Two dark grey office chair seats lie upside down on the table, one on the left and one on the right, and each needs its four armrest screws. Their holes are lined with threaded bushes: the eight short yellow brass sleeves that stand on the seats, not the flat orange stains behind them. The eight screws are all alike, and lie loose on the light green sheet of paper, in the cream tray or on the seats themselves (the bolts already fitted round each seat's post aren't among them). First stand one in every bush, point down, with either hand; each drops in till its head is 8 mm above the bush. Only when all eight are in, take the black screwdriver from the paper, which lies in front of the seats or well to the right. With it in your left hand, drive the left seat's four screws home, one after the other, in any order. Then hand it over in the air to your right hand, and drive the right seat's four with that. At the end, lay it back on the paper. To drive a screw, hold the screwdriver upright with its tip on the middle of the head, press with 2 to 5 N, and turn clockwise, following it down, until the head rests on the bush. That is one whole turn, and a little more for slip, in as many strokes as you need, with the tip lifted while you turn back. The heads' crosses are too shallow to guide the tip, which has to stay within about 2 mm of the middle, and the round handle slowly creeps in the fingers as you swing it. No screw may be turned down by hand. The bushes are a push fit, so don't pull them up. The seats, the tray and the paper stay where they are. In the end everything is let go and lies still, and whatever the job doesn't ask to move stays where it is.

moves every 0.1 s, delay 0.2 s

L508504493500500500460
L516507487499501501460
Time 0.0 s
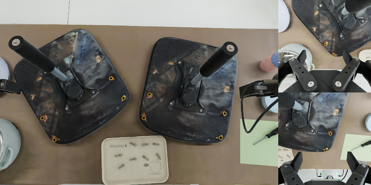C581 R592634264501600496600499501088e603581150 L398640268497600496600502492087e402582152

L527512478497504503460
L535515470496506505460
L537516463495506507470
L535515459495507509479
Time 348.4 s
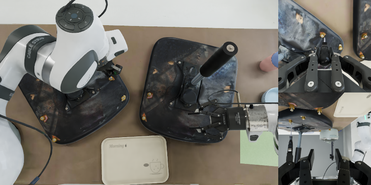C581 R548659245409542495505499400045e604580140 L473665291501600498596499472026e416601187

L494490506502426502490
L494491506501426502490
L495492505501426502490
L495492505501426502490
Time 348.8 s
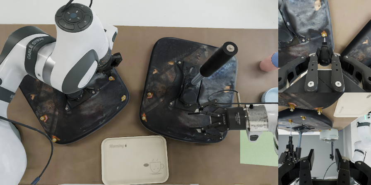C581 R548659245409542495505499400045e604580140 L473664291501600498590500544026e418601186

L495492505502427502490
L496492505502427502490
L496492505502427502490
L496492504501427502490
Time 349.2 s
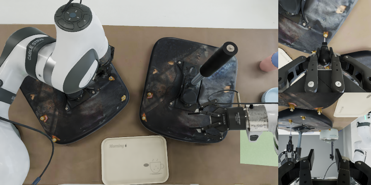C581 R548659245409542495505499400045e604580140 L473664292501600498536501593026e419601185

L496492503501426502490
L495493503501448502490
L495493503501469502490
L496493503501485501490
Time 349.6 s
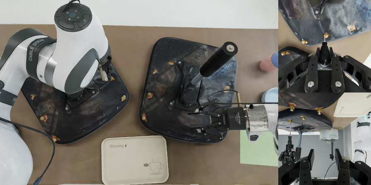C581 R548659245409542495505499400045e604580140 L473665292501600499465502594026e421601184

L496493503501492501490
L496493502501495501490
L497493502501496501490
L497493502501496501490
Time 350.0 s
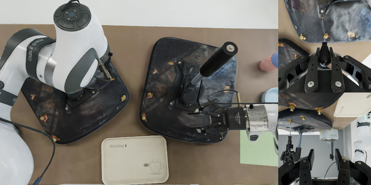C581 R548659245409542495505499400045e604580140 L472665293501600498451502587026e421601184

L498494502501497501490
L499495501
L501497501
hold
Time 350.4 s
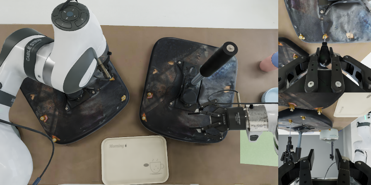C581 R548659245409542495505499400045e604580140 L471664293501600499448501585026e422600184

hold
hold
hold
hold
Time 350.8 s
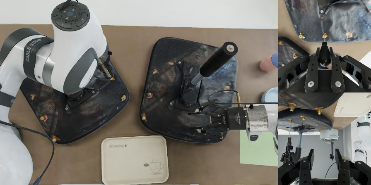C581 R548659245409542495505499400045e604580140 L472663293500600500448500585026e422600183

hold
hold
hold
L500502502
L501502502
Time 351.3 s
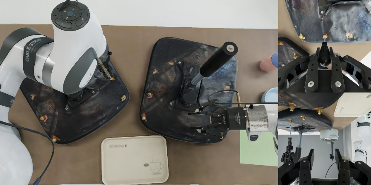C581 R548659245409542495505499400045e604580140 L471663293500600499448501585026e422600183

L501503502
L501503501
L501502501
hold
hold
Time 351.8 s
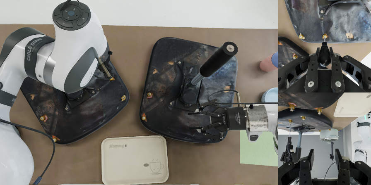C581 R548659245409542495505499400045e604580140 L472663293500600499447501585026e422601184

L501500500
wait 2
L501501500
hold
L501502500
L501502500
L500502500
L500502500
L500502500
L500502500
L500503500
L500503500e504498496
L500503499e504498496
L499502499
L499501499
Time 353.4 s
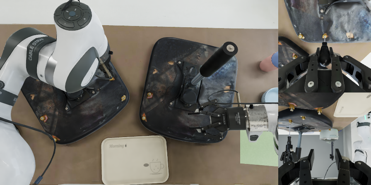C581 R548659245409542495505499400045e604580140 L472664294500600499447501585026e422601184

L498501498
L497501499
L497501499
L498500498
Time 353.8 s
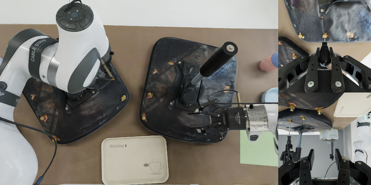C581 R548659245409542495505499400045e604580140 L472665294500600499447501585026e423601184

L499500498
L499499497
L499499497
L499499498
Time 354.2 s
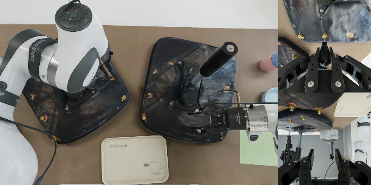C581 R548659245409542495505499400045e604580140 L472665294500600499448501585026e423601184

L499498498
L499498498
L499498498
L499499498
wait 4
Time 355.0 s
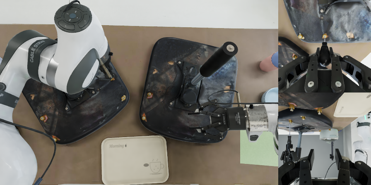C581 R548659245409542495505499400045e604580140 L472665293500600500448501585026e423600183

hold
hold
hold
L500501500
L500502500
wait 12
L500501501
hold
hold
hold
hold
hold
hold
hold
hold
hold
hold
L500495501
L500489501
L500488501
L500486501
L499486500
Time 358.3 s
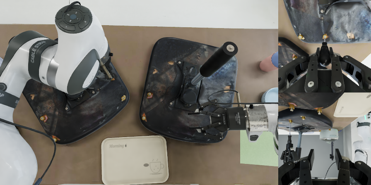C581 R548659245409542495505499400045e604580140 L472666293500600499448501585026e423600183

L499486500
L499488500500519500490
L499489500500539500490
L499491500500555500490
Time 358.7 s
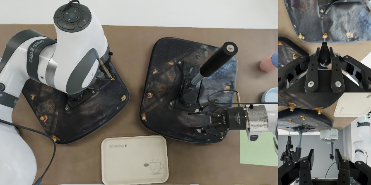C581 R548659245409542495505499400045e604580140 L472664293500600500449500586026e423600183

L499491500500562501490
L499492500500565501490
L499492500501566501490
L499493500500546501490
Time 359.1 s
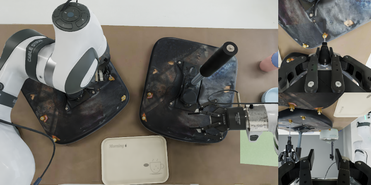C581 R548659245409542495505499400045e604580140 L472664293501600500500500600026e422600183

L499494501500526501490
L499495501500511501490
L499496501500506502490
L498496501500503502490
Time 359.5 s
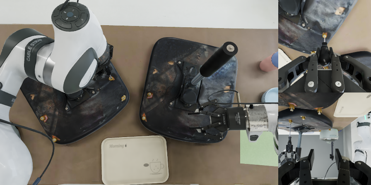C581 R548659245409542495505499400045e604580140 L472664293501600499544500590026e421600184

L498497501
L498497501
L498498501
L498498501
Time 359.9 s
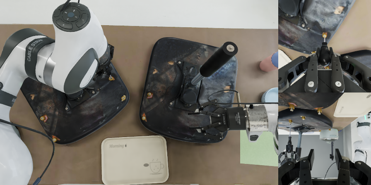C581 R548659245409542495505499400045e604580140 L472664293501600499546500589026e421600184

L498498501
L498498501
L498498501
L499498502
L499497502
L500497503
L500498503
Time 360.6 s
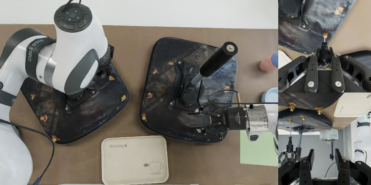C581 R548659245409542495505499400045e604580140 L472664292500600499547501588026e421600184

L501498503
L501500503
L502501502
hold
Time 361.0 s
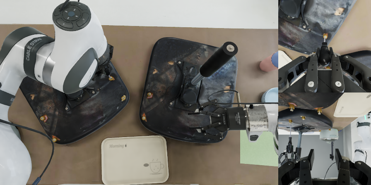C581 R548659245409542495505499400045e604580140 L471663292500600499547501588026e421601184

hold
hold
hold
hold
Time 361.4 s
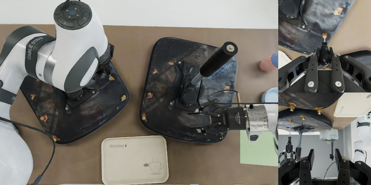C581 R548659245409542495505499400045e604580140 L472664293500600499547501588026e421601185

hold
L499500499
L498500500
L498500500
L498501500
L498501499
L498501499
L498502499
L498502499
L498502499
L498502499
L498503499
L498503499
L498503500
L499502500
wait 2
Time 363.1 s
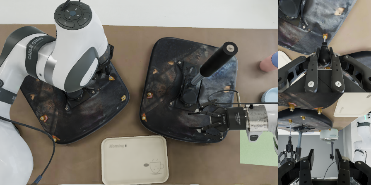C581 R548659245409542495505499400045e604580140 L471664293499600499547501588026e421601185

L500501501
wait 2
L500502500
L500502499
L499502499
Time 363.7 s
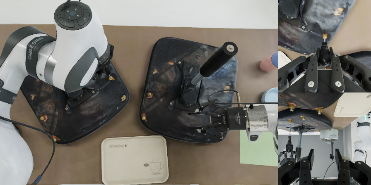C581 R548659245409542495505499400045e604580140 L471664293500600499547501588026e421601185

L499502499
L499503499
L499503499
L499502499
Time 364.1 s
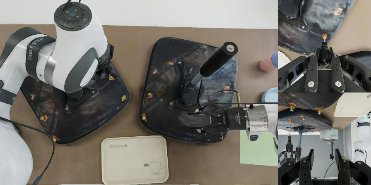C581 R548659245409542495505499400045e604580140 L472664293500600500547500588026e421601185

L499502499
L500502500
L500502500
L500502500
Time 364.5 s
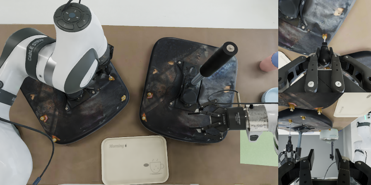C581 R548659245409542495505499400045e604580140 L471665293500600500547500588026e421601184

L500502500
L500502500
L500502500
L500502500
L500502500
L500502500
L500502500500502500490e500500501
L500502500500505500490e500500501
L500502500500511500490e500501501
L500502500499517500490e500501501
L500502500499523500490e500501501
L500502500499527500490e500501501
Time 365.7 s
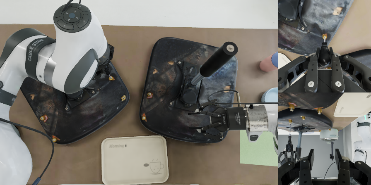C581 R548659245409542495505499400045e604580140 L471665293500600500553500585026e421600184

L501501500499531500490e500501501
L501501500499533500490e500501501
L501501500499535500490e500501501
L501501500499535500490e500501501
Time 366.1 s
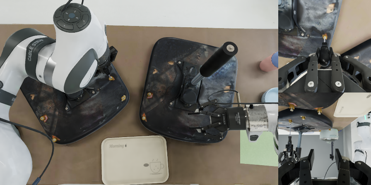C581 R548659245409542495505499400045e604580140 L471665293500600500575500566026e421600184

L501501500499535500490e501501501
L502500500499533500490e501501501
L502500500499530500490e501501501
L502500500499525500490e501501501
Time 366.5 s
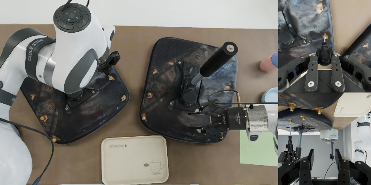C581 R548659245409542495505499400045e604580140 L471665293500600500594500534026e421600184

L503500500499520500490e501501501
L503500500500513500490e501501501
L503500500500508500490e501501501
L503500500500504500490
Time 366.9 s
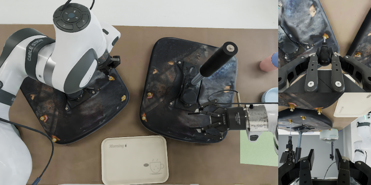C581 R548659245409542495505499400045e604580140 L470665293499600500600501509026e421600184

L503500500
L503500499
L503500499
L503500499
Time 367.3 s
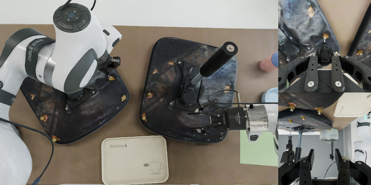C581 R548659245409542495505499400045e604580140 L471665293499600500600501504026e421600184

L503500499
L503500499
L502500500
L502500500
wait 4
L501500500499501500490e500501502
L501500500499505500490e500502502
L501500501499510500490e500502502
L501500501499517499490e500502502
L501500501499523499490e500502502
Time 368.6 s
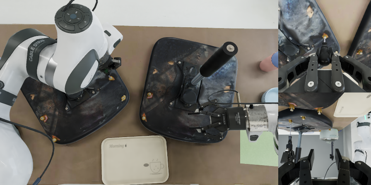C581 R548659245409542495505499400045e604580140 L471665293499600500600501501026e421600184

L501500501499527499490e501502503
L501500501499531499490e501503503
L502500501499533499490e501503503
L502500502499535499490e501503504
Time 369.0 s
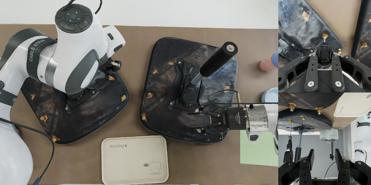C581 R548659245409542495505499400045e604580140 L471665293499600500597501477026e421600184

L502500502499536499490e502504504
L502500502499535499490e502504504
L503500502499533499490e502504504
L503500502499530499490e502504504
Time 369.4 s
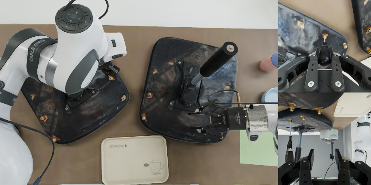C581 R548659245409542495505499400045e604580140 L471665293499600500583501444026e421600184

L503500503499525499490e502504505
L503500503499520499490e502505505
L503500503499514499490e502505505
L503500503499508499490e502505505
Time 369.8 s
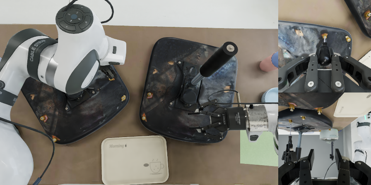C581 R548659245409542495505499400045e604580140 L471665293499600500562501421026e421601184

L503500503499504499490
L503500503
L503500503
L503500503
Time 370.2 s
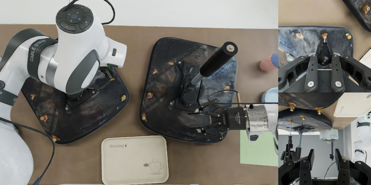C581 R548659245409542495505499400045e604580140 L471665293499600500554501416026e421601184

L503500503
L502500503
L502500502
hold
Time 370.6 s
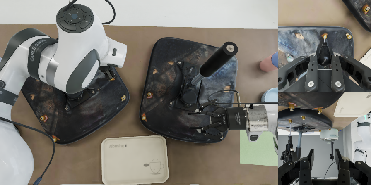C581 R548659245409542495505499400045e604580140 L471665293499600500554501416026e421601185

hold
hold
hold
hold
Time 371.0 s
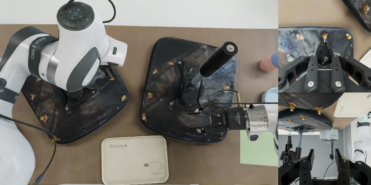C581 R548659245409542495505499400045e604580140 L471665294499600500554500416026e422602185

hold
hold
hold
hold
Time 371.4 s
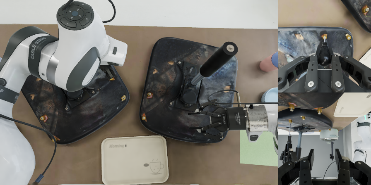C581 R548659245409542495505499400045e604580140 L472665293500600499554499416026e422602186

L499500500501501500490e500499499
L499500500501505500490e500499499
L499500500501511500490e500499499
L499500500501517500490e500499498
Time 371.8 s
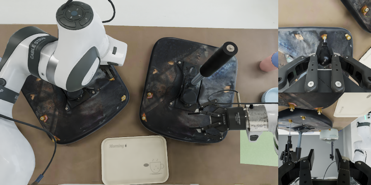C581 R548659245409542495505499400045e604580140 L472665293500600499553499415026e422602186

L499500499501522500490e500498498
L498500499501527500490e499498498
L498500499501531501490e499498497
L498500499501533501490e499497497
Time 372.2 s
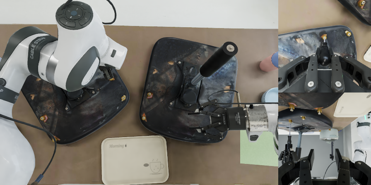C581 R548659245409542495505499400045e604580140 L472665293500600499537499407026e422602186

L497500499501535501490e499497497
L497500498501535501490e499497497
L497500498501535501490e498496496
L496500498501533501490e498496496
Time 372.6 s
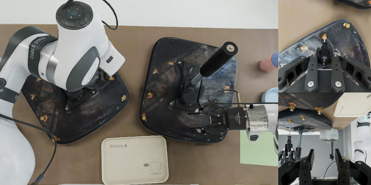C581 R548659245409542495505499400045e604580140 L472665294500600499503499400026e422602186

L496500498501530501490e498496496
L496500498501525501490e498496496
L496500498501520501490e498496496
L496500498501514501490e498495496
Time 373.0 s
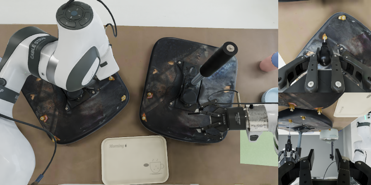C581 R548659245409542495505499400045e604580140 L472665294501600499469499405026e422602186

L496500498501508501490e498495496
L496500498501504501490
L496500498
L496500498
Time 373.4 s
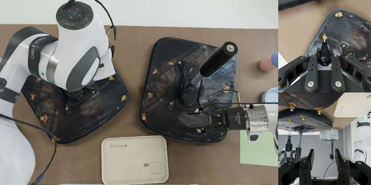C581 R548659245409542495505499400045e604580140 L472665294501600499456499410026e422602186

L496500498
L496500498
L496500498
L496500498
L496500498
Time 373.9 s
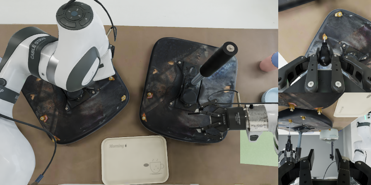C581 R548659245409542495505499400045e604580140 L472665294501600499455499411026e421602185

L496500498
L496500499
L496500499
L497500500
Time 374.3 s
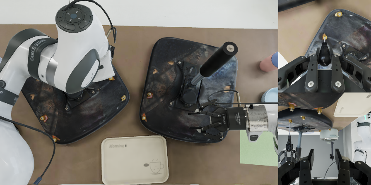C581 R548659245409542495505499400045e604580140 L472665293501600500455500411026e421601184

L498500500
L498500500
hold
hold
hold
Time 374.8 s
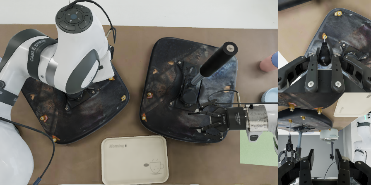C581 R548659245409542495505499400045e604580140 L471665293500600500455500411026e421601184

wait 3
L500491499
L500482499
L501482499
L503482502
L506484503
L506487504
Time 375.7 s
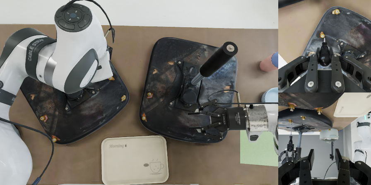C581 R548659245409542495505499400045e604580140 L469665292498600499455498411026e421601184

L506488504
L506488504
L506488504
L506488504
L506489503
L505492502
